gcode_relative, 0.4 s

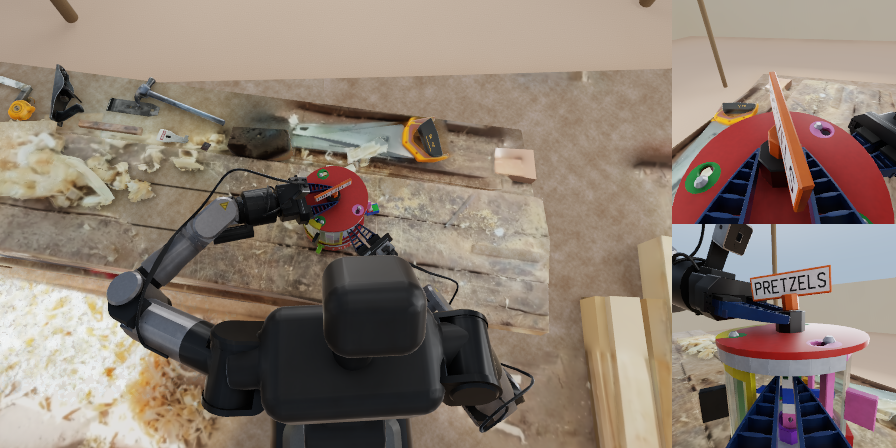R 333 -29 164, 77 62 13, 63 -78 0, 12. L 396 19 219, 24 -94 -24, -97 -24 0, 37. Camera -14 33 1271, 30 -2 -95, -5 -100 1

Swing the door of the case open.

T1 G91 G1 X-22.2 Y-24.8 Z-10.6 A-1.6 B1.1 C4.1 S12.7
T2 G91 G1 X0.0 Y0.0 Z0.0 A0.0 B0.0 C0.0 S25.4
